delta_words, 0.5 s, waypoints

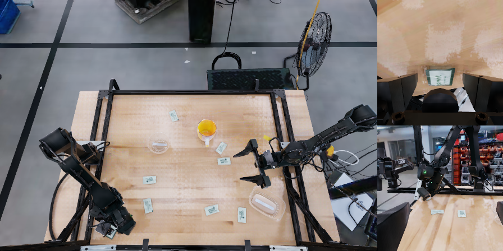R 182 830 212, -98 -3 -18, -18 2 98, 80. L -323 1035 8, -22 85 -48, 91 0 -42, 60. Camera 1049, -1 91 42, 100 1 0

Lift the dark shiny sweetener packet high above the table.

R left 29 down 3 near 11 cw 2 tipright 1 L left 1 down 5 near 2 tipaway 0 close 23
